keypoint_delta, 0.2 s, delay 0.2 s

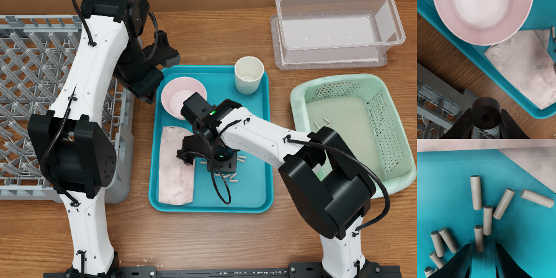R 23 850 271, 3 100 1, 6 -1 100, 18. L -147 709 380, 11 99 -12, 71 -16 -68, 21. Camera 868, -1 93 36, 100 1 0

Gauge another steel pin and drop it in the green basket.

R500503501494500500494501491 L500500500484504514514497486
